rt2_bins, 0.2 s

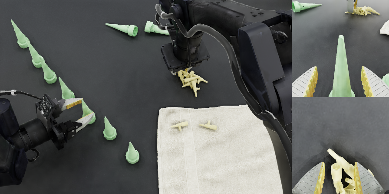R 443 -95 22, 8 2 -100, 26 -97 0, 27. L 321 146 55, 55 -80 -24, -82 -57 -1, 41. Camera -15 1 716, 48 0 -88, -4 -100 -2

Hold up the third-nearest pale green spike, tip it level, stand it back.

0 128 128 128 128 128 128 177 129 126 127 128 128 128 133
